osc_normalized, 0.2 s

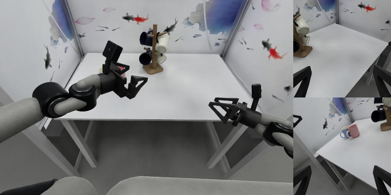R 440 -173 215, 61 79 -3, 71 -56 -43, 89. L 461 115 315, 70 -69 -20, -70 -71 -1, 89. Base. Camera 66 65 592, 72 2 -70, 4 -100 1

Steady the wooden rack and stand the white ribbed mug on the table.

[0.000, 0.000, 0.000, 0.000, 0.000, 0.000, -0.99, 0.000, 0.000, 0.000, 0.000, 0.000, 0.000, -0.99, 0.061, 0.000, 0.000]
